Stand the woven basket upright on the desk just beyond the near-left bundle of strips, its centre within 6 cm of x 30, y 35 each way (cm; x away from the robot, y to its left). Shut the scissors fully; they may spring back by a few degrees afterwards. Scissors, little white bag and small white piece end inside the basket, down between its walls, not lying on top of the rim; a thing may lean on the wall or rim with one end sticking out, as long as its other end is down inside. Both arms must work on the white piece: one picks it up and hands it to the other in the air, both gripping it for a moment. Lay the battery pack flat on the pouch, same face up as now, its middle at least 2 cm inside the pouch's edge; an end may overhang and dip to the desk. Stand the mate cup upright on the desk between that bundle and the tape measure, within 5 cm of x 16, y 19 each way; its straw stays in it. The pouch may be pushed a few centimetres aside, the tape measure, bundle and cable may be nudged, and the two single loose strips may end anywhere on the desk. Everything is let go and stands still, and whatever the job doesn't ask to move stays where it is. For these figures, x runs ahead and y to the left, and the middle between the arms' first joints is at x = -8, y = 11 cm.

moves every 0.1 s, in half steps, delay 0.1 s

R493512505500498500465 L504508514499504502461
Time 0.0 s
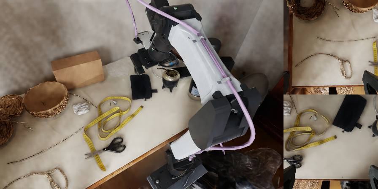C547 R507600377476589538585500553082 L394600306478589541586498551081

R486522508498498499465 L505516528497508501461
R473542515497496498481 L508530551495516502479
R461554519497496498500 L508538571496520502500
R457560524498496496500 L505540576495522504500
R455562530499498497500 L503538580497522505500
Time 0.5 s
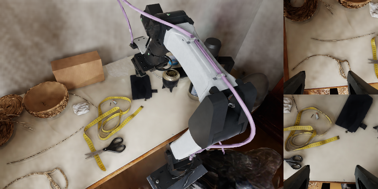C547 R502609378476591534583501556055 L397607314484591538591499541051

R455560534501498498500 L501536583498522508500
R453562533501498498500 L503538587498524508500
R464544528 L502528565501520507500
R462544527503498499500 L502528565501520507500
R461546528503498499500 L503528571501522507500
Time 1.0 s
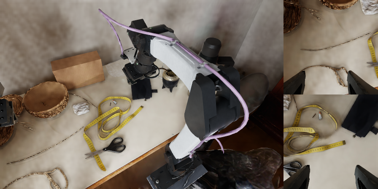C547 R494620383477592531581500559055 L399614328488592537596501529051

R454560529499496497500 L507536585498526508500
R464550523 L503526571499522506500
R463550525498498499500 L502516573502522508500
R461550524501498498500 L502512577504524509500
R455562527499496497500 L507520589502528508500
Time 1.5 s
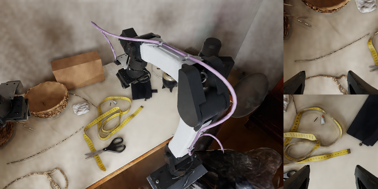C547 R487631387477593529579500561055 L401623340492594533599503516051

R464554519 L507518573502524505500
R465552521498498499500 L506522570502524505500
R461552524499498497500 L507520573502524505500
R453564526498496496500 L511524589501528507500
R461552519 L510522572502524505500
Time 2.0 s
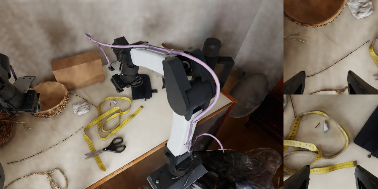C547 R480643391479594525576500564055 L402630353495595531600505501051

R463546520 L512524569500524504500
R463540525502498501500 L509524569500526504500
R456552528 L512528585500528504500
R465544521 L515528563496524502500
R467536522502498501500 L519534557495526502500
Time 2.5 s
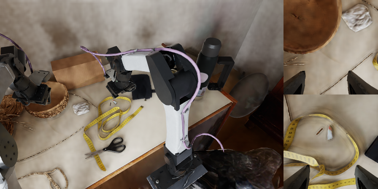C547 R474656394480596521575501566055 L404637368497595530599508486051

R468524523 L517534556493526501500
R468528523 L517534563495526502500
R474526517 L518534549493522501500
R479518513 L519536531494518499500
R484508512 L515530522494514499500
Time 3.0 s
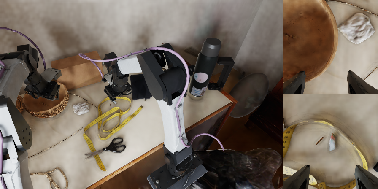C547 R471662396479595522574501567055 L405644379499596527596509474051

R486506508 L511528520497512498500
R487508506 L511526520498510499500
R490508506 L512526516497508498500
R491508504 L511520518499508497500
R492506502 L509512517501506498500
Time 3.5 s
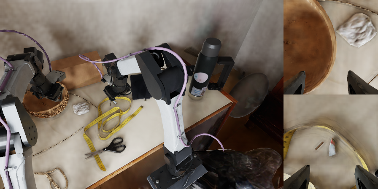C547 R470663398479595523575501567055 L406648381499597526595508471051

R492504502 L510514510499506497500
R493502501 L509516512
R493504501 L509520512
R493504501 L509520512
R493504501 L509514512
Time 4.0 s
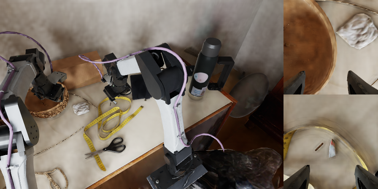C547 R470663398478595523575501567055 L406650382500597525595508470051

R493502501 L510510510
R494502499 L510510510
R495500502 L509510508
R496498502 L509510508
R496498502 L509510508
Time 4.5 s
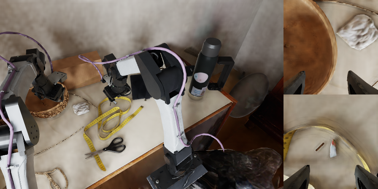C547 R469663398478595523575501567055 L406651382500597525595508470051

R496498502 L509510508
R496498502 L509510508
R496498502 L509510508
R496500502 L508510507
L508508507
L506506506
L506506506
L506506506
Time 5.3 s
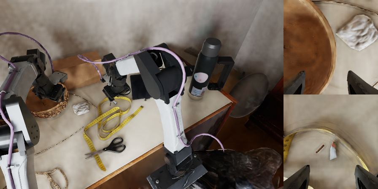C547 R469663398479595523575500566055 L406651382500597525595508469051

L506506506
L506506506
L506506506
L506506506
L506506506
L506506506
L506504506
L504500505
L502496505
L500494504
L500494504
